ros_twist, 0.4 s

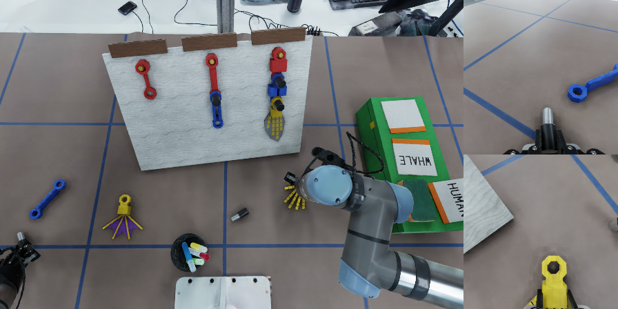R 369 -246 23, 19 -12 -98, -53 -85 0, 30. L 209 568 18, 60 35 -72, 51 -86 0, 21. Camera 199 -14 797, 34 -2 -94, -1 -100 2

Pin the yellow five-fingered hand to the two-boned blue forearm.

right_twist: {linear: {x: 0.009, y: 0.018, z: 0.095}, angular: {x: 0.00, y: -0.09, z: 0.12}}
right_gripper: {position: 0.014}
left_twist: {linear: {x: 0.020, y: -0.024, z: 0.103}, angular: {x: -0.09, y: 0.01, z: 0.14}}
left_gripper: {position: 0.005}
